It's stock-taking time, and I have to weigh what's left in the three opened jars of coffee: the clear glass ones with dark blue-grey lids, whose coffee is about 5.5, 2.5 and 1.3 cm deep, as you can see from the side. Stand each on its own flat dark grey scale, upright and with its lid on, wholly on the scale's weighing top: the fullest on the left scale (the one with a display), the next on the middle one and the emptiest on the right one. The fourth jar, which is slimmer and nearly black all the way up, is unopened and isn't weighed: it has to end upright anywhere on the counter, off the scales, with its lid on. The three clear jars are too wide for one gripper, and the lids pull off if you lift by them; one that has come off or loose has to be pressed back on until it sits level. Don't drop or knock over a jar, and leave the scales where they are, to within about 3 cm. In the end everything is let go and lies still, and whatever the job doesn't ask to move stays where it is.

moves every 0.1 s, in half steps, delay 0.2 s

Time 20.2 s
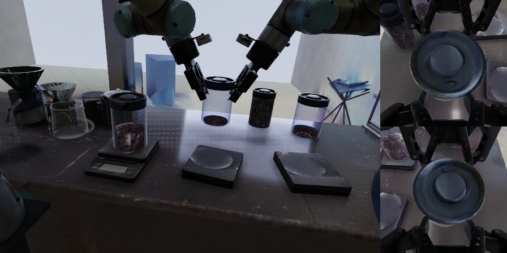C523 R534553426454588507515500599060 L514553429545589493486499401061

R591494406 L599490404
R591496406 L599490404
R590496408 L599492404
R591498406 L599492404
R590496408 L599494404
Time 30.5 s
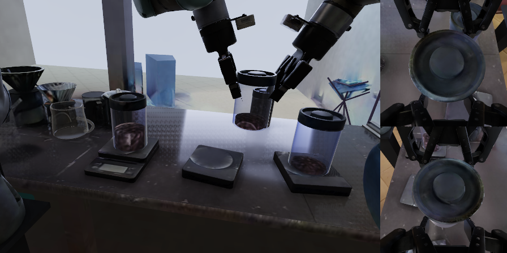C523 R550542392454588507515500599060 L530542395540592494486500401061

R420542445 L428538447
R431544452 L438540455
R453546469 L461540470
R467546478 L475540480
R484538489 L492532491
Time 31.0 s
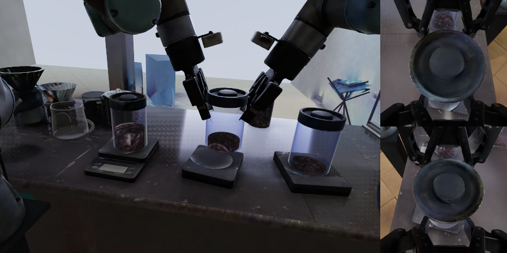C523 R532551380453588507515500599060 L512552382540591494485500401061

R490528493 L499524496
R495514496 L502512499
R497508497 L504506499
R501504498 L500502500
R505506497 L498504501
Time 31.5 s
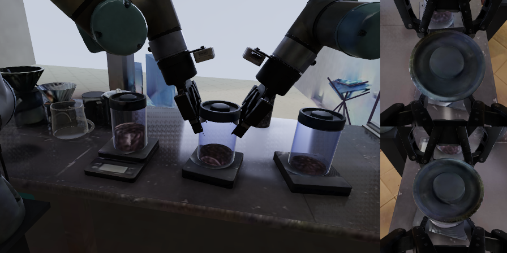C523 R530558378454588507515500599060 L509559380540591494485500401061

R504504499
R502502499
hold
hold
R506490500 L491490502
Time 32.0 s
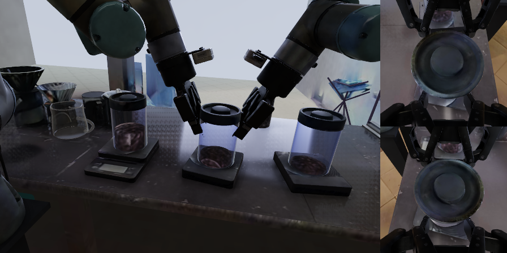C523 R530559377453588507514500599060 L509559380541591494485500401061

R515480498 L485482502
R521452498 L478454504
R521432498 L480432503
R517396507 L486396511
R513380512 L492378514
R515368527 L496370528
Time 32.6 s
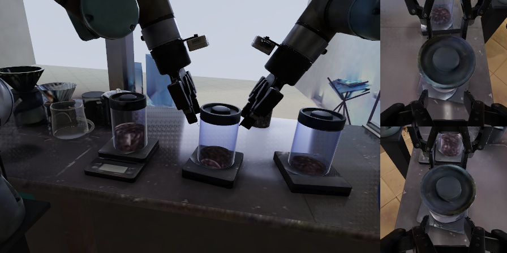C523 R534550377453588507514500599060 L505551381540591494485500401061

R519376533 L494374536
R522398540 L493398544
R520418539 L493416544
R517454532 L495452536
R515472527 L495472530
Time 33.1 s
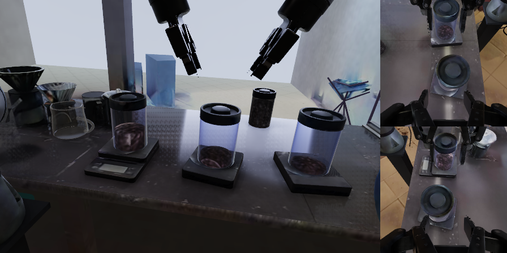C523 R537524383453588507514500599060 L503525388541591494485500401061

R508494515 L497492516
R504496507 L498494508
L500498500
hold
hold
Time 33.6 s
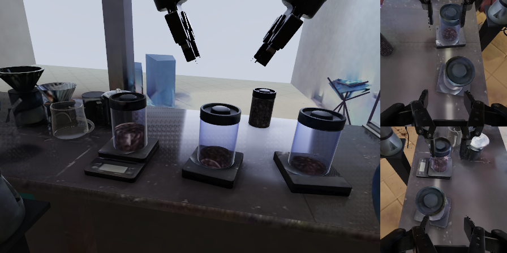C523 R539520387453588507514500599060 L503520393541591494485500401061

hold
hold
hold
hold
hold
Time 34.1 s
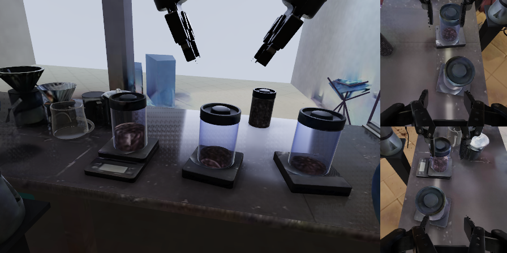C523 R540520387453588507514500599060 L503520393541591494485500401061

hold
hold
hold
hold
hold
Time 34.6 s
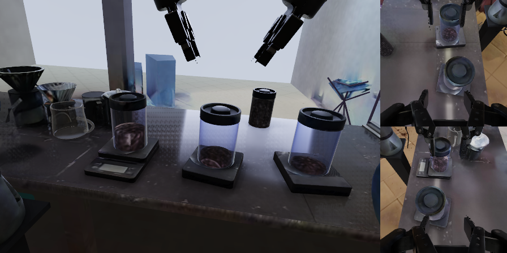C523 R540520387453588507514500599060 L503520393541591494485500401061

done
